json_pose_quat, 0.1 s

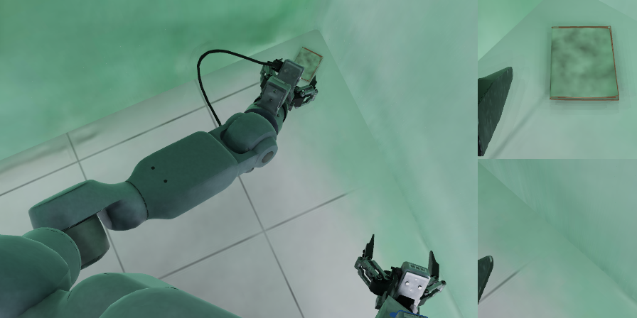R 296 -216 224, 80 10 -60, 13 -99 2, 101. L 575 84 39, 76 -5 -65, -7 -100 0, 78. Camera 132 14 1331, 16 8 -98, 41 -91 -1
{"right": {"position": [0.296, -0.216, 0.224], "rotation": [0.023, -0.891, -0.064, -0.449], "gripper": 0.101}, "left": {"position": [0.575, 0.084, 0.039], "rotation": [0.013, 0.908, -0.032, 0.416], "gripper": 0.078}}

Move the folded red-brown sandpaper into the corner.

{"left": {"position": [0.544, 0.079, 0.079], "rotation": [0.022, 0.905, -0.032, 0.424]}}
